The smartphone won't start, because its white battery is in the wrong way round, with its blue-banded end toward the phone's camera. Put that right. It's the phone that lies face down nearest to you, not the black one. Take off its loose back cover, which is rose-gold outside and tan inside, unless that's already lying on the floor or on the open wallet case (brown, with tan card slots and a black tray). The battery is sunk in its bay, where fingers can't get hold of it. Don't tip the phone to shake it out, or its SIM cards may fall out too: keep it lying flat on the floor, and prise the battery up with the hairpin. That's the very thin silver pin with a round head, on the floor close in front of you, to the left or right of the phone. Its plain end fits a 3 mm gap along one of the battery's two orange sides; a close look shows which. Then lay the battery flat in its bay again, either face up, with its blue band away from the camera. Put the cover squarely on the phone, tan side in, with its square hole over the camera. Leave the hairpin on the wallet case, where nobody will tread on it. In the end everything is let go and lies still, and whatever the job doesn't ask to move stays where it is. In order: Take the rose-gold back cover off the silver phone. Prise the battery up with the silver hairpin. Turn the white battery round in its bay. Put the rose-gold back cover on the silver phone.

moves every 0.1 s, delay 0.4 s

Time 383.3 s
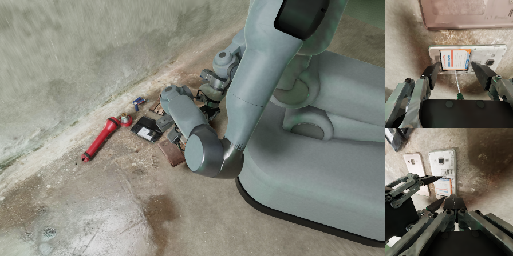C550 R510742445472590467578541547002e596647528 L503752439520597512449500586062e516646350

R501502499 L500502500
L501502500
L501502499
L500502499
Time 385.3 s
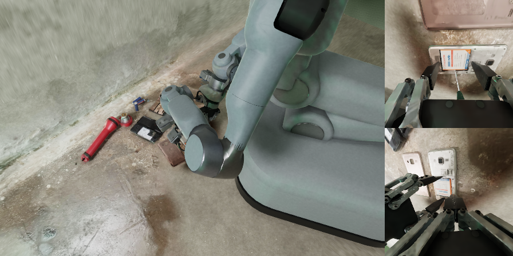C550 R510743445473591468578540547002e595647527 L503752439520597512449500586062e516646350

R496496497 L500502499
R496495497 L501502499
R496496497 L501502500
R496496497 L500502500
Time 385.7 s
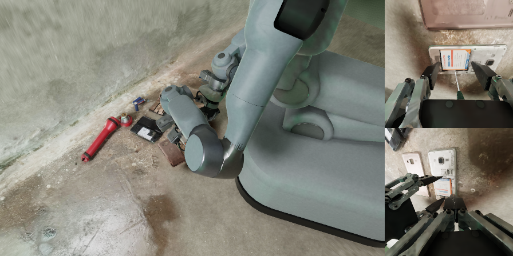C550 R510743445473591468578540548002e595647527 L503752439520597512449500586062e516646350

R496496497 L500502499
R496496497 L500502499
R496496497 L501502500
R496496497 L501502500
R496496497 L500502500
R496496497 L500502500
R497497498 L501502500
R497497498 L501502499
R498498498 L500502499
R498498498 L500502500
R498498498 L501502500
R498498498 L501502500
R498498498 L501502500
R498498499 L501502500
R498498499 L501502500
R498498499 L501502500
R498498499 L501502500
R498498499 L501502500
R498498499 L501502500
R498497499 L501502500
R498496499 L501502500
R498496499 L501502500
R498495499 L501502500
R498495499 L501502500
R498494499 L501502500
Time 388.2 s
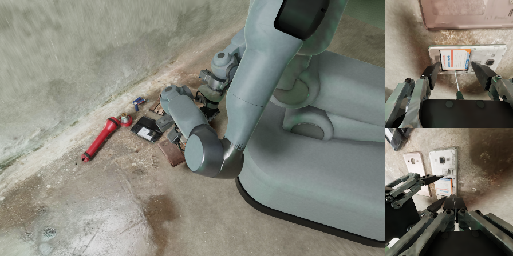C550 R509742445473591468579540547002e595647527 L503752439520597512449500586062e516646350

R498494499 L501502500
R498494500 L501502500
R498495500 L501502500
R498496500 L501502500
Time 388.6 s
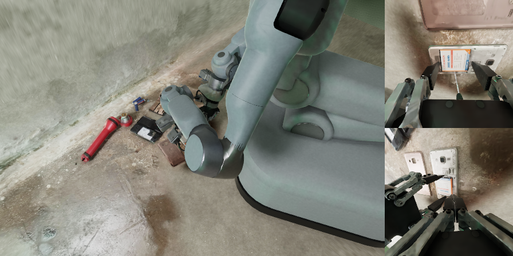C550 R510741444474591468579540547002e595647527 L503752439520597512449500586062e516646350

R498498500 L501502500
R498499501 L501502500
L501502500
L501502500
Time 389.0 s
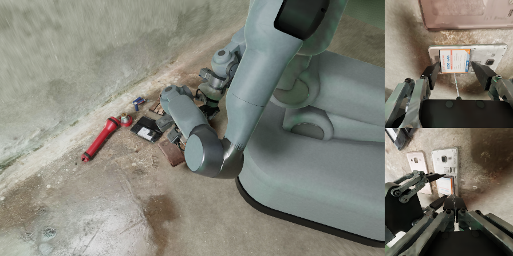C550 R509740444473591468578540547002e595647527 L503752439520597512449500586062e516646350

L501502500
L501502500
L501502500
L501502500
L501502500
L501502500
L501502500
L501502500
L501501500500500500460
L501501500500500500460
L501501500500500500460
R502502503 L503500501501500499460
R507502507501499500499 L503499501501500499460
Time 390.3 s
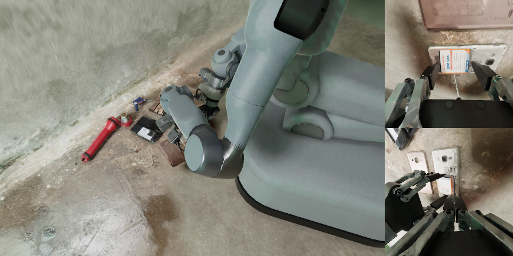C550 R509739444473591467578540547002e595647527 L503752439520597512449500586059e516646350

R513502510 L501499499500500500460
R525498517
R532493521
R530492520
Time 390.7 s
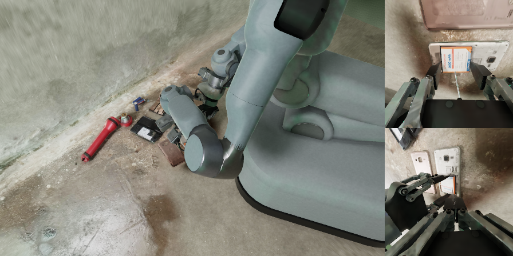C550 R508738443472590467578542547002e595647527 L503752439520597512449500586052e516645350

R528489518 L500497499
R529486518 L500493500
R528487519 L499492501
R511484522502498506499 L498491501
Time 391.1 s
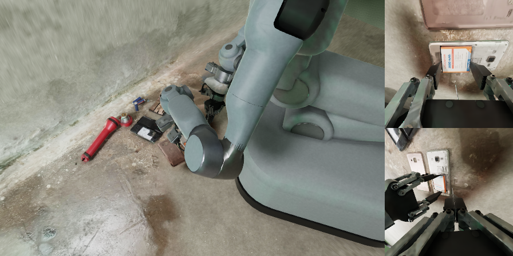C550 R516736449472590467577542548002e601642534 L503751439520597513449500586052e516645350

R496481526503496513499 L498489501
R497489521503497509499e514481511 L497492501e492495498
R494498522504498509499e512486506 L497495500505503496490e491492493
R487501528504498513499 L496498495510506491490
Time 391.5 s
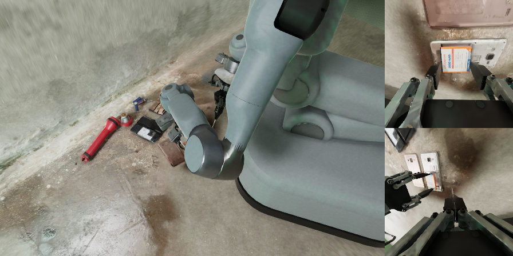C550 R524729455470589467576543548002e608634541 L503749439521597512449500586052e516645349

R492505528505499509499 L493500492507503493490
R492508528506499508499 L492501494508518502490
R485507529507498512499 L499500502513537507490
R491510528506499508499 L500500500509530506490
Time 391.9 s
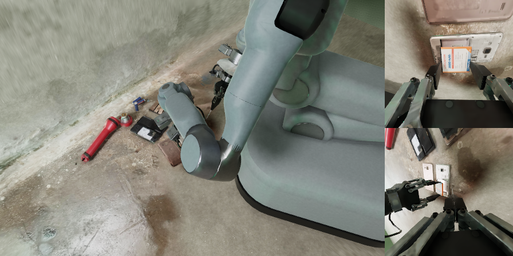C550 R519723462455583467565555553002e613626546 L504746439526595517452498588052e513643347

R491512528507500508499 L499500500509529506490
R485511531508499512499 L499500500512538508490
R491512526507500508499 L500500498509529506490
R492514527508500508499 L500500499509530506490
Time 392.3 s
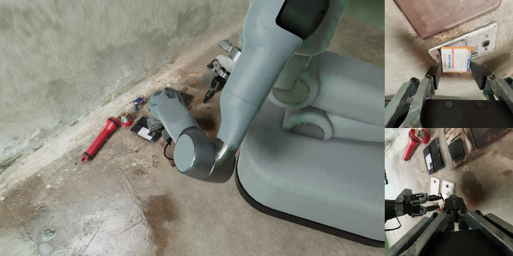C550 R512723472443577472554561558002e614623548 L502746437530593520482485597052e509639345

R485512528509500511499 L500500499512539509490e442458509
R491514526508501507499e504507492 L498499497509530507490
R490514526508501508499e504509490 L498501492508531507490
R485514529509501511499 L501501496511539508490e463469519
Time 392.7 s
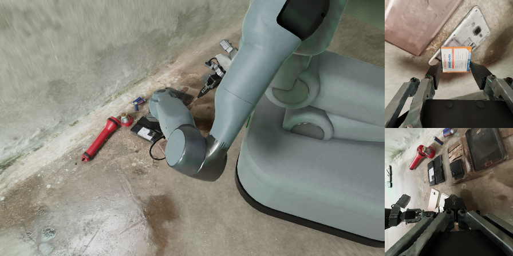C550 R505725481432569477543564564002e614623548 L502746438530593521528471592052e503635345

R491516527508501507499 L499500497508531507490
R490516527509502507499 L499500497508530507490
R483515530511502510499 L501500499512538508490
R489515525509502507499 L501499499509529505490e476477522
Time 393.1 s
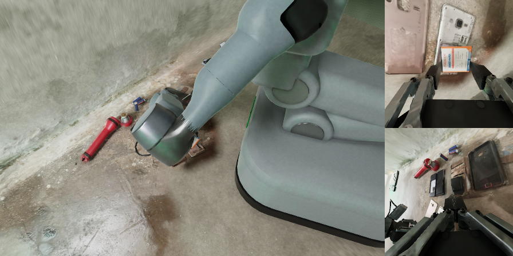C550 R499726488423561483535563569002e615626545 L502746438530593522564464567052e487624348

R490518527510503507499 L499500498509530506490e477476525
R485519529512503509499 L497501497511539509490
R490518524509502506499e499519476 L499500496508529507490
R492523525510503506499e499522469 L499500497509530507490
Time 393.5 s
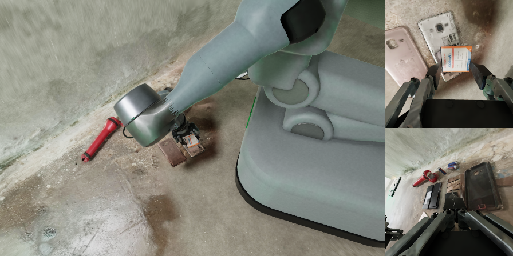C550 R492731498414550492526558577002e613632540 L502746438530593521593466515052e477614356

R492528526512505509499 L500500498512539508490
R497527521509504505499 L500499499508529506490
R503522516505502500499 L498500497509531507490
R504515510e503508482 L499501498513543509490
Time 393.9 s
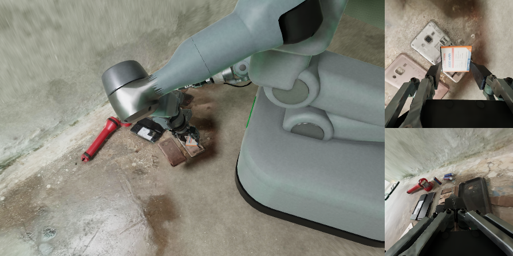C550 R485735505408539500521551583001e610639533 L502746437530593521592478467052e470607364

R504514505e506509478 L500505498508528506490e498499510
R506515507 L497510498502508502490e503508500
R507512508501501498521 L499508498
R505507505501501499521 L499503500
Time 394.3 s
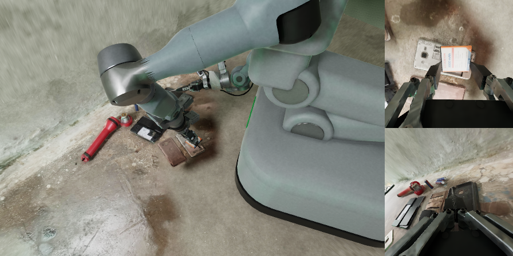C550 R482742510405532506521545587001e606646524 L502746438530593521571493430052e466602370

R504504504501501499517
R504504504501500499505
R504503504
R504504504
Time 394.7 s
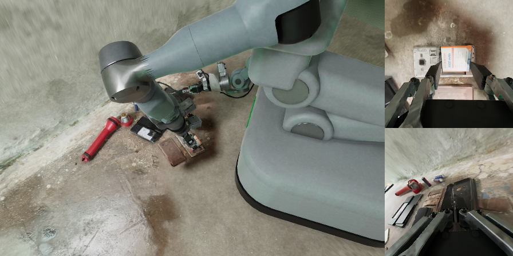C550 R482745510405532506521545587004e607649518 L502749437531593520551502414052e466603373

R504504505
R504504504
R504504504
R504497504
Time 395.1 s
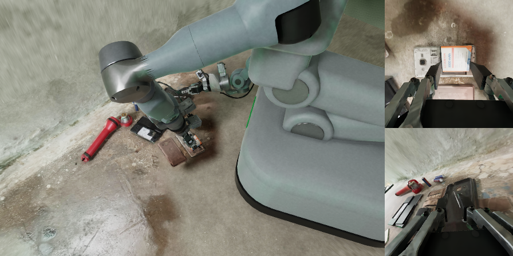C550 R482745510405531506521545587021e607649518 L502749437531593520551502414052e466603373

R504490503
R502486500e516496496
R501488499e515498491
R501491502
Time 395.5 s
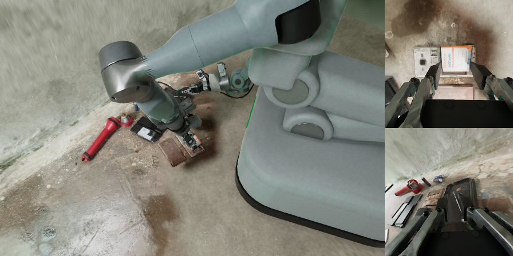C550 R482745511405532506521545587021e607649518 L502749437531593520551502414052e466603373

R501492501
R501493501
R502493502e509499494
R501493502e510499491
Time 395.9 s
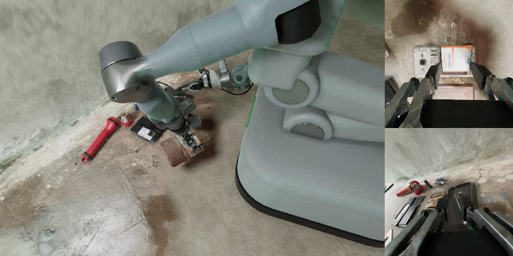C550 R483741511406532506521544587021e612647517 L502749437531593520551502414052e466603373

R501496501
hold
hold
hold
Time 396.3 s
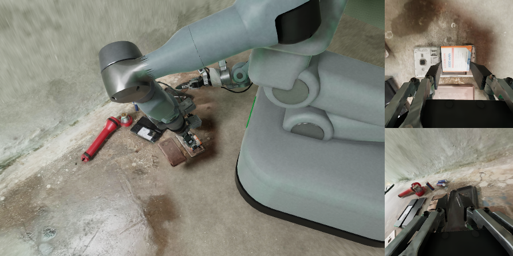C550 R483738511406532506521544587021e614646517 L502749437531593520551502414052e466603373

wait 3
L497500500500499500504
L494501499
L493501498
L495501498
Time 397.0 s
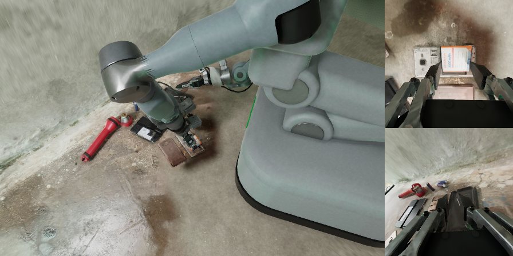C550 R483737511406532506521544587021e615646516 L502749437531593520551502414052e466603373

L498501499
L499502499
L500502499
hold
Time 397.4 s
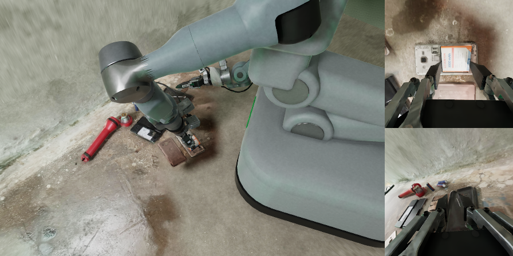C550 R483737511406532507521544587021e615646516 L500749437531593520552502414052e466603373

hold
hold
hold
L500501500
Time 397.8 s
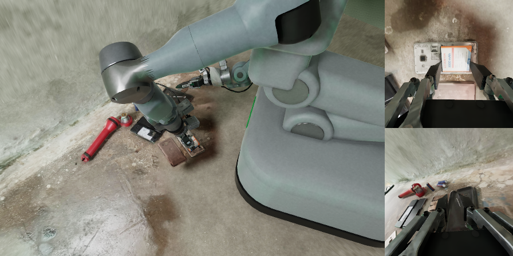C550 R483737511406532507521544587021e615646516 L500750436531593520552502414052e466603373

L500501500
L500502500
hold
L500502500
L500503500
L500503500
L499503500
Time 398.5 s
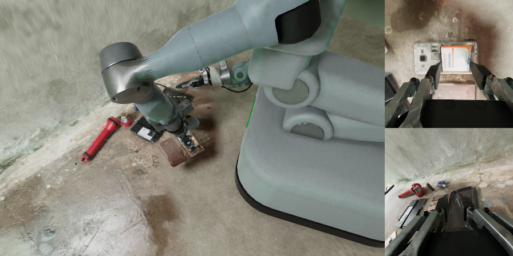C550 R483737511406532507521544587021e615646516 L500750437531593520552502415052e466604373

L498502500
L498502499
L498501499
hold
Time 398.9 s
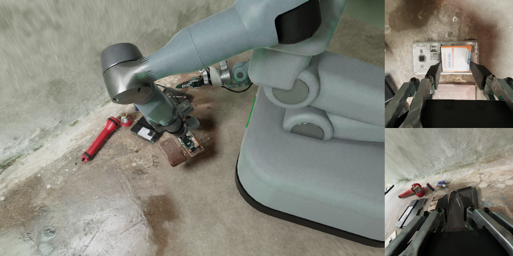C550 R483737511406532507521544587021e615646516 L500751437531593520552502415052e467604374

hold
hold
hold
L500500499500500500514
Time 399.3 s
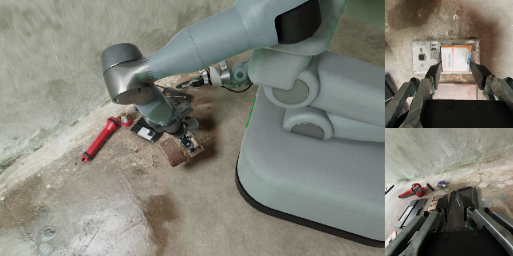C550 R483737511406532507521544587021e615646516 L499752436531593521552502415052e467605374

L500500499500500500512
L500500500500500500509
hold
hold
hold
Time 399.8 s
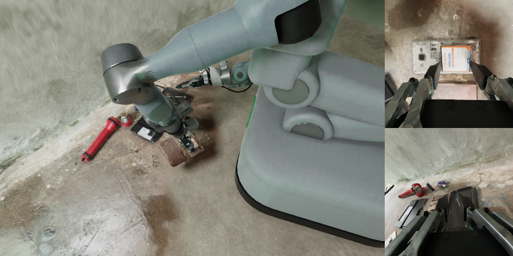C550 R483737511406532507521544587021e615646516 L499752437531593521552502415058e467605374

hold
L500485499
L500470499
L499476501
L502491502
hold
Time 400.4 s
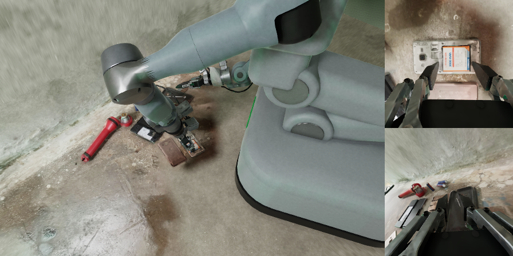C550 R483737511406532507521544587021e615646516 L499752437531593521552502415063e467605374

hold
hold
L487495496495496505519
L475489492490492510519
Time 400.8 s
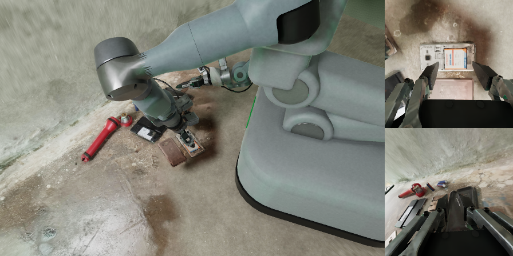C550 R483737511406532507521544587021e615646516 L499744437531593521552502414063e465599371

L471492495490492512514
L476500497492494510500
L481504497494495507500
L487502499497497504500
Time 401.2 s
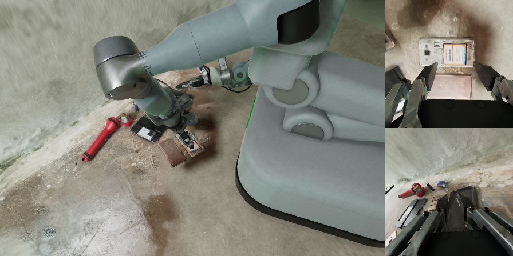C550 R483737511406532507521544587021e615646516 L497744435527594518554500416068e465599371

L494501500497480501500
L498500501496461498500
L501500501496454497500
L500500504496454497500
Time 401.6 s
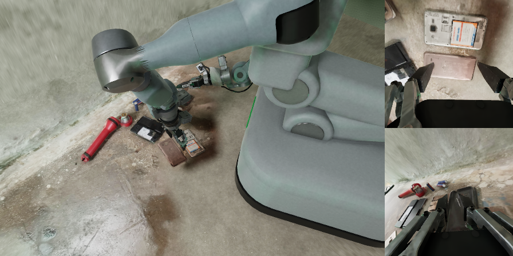C550 R483737511406532507521544587021e615646516 L487743432512599507563498422082e464597373

L501500504496455497500
L500500503497455497500
L496500499495454498500
L498500498495453497500e512514486
